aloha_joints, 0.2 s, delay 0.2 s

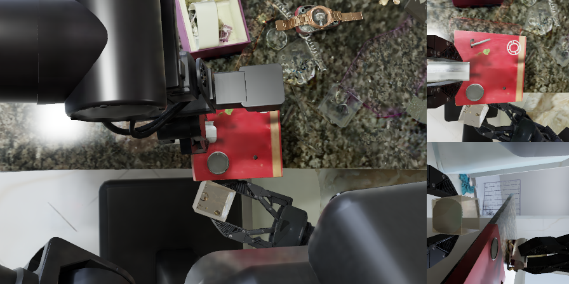R joints 55 -37 21 -124 8 -22 23, 93 22 -38, 37 90 -23, 93 -38 0, 57. L joints 54 127 65 -146 103 55 -4, 217 78 72, -9 -35 -93, -99 -3 11, 32. Camera 150 194 693, 8 -22 -97, -2 -98 22
[0.950, 2.208, 1.140, -2.543, 1.793, 0.968, -0.071, 0.31, 0.959, -0.644, 0.363, -2.171, 0.144, -0.377, 0.410, 0.55]

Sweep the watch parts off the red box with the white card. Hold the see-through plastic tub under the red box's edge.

[1.046, 2.385, 1.125, -2.482, 1.859, 0.881, 0.080, 0.00, 0.932, -0.636, 0.366, -2.178, 0.129, -0.351, 0.425, 0.15]
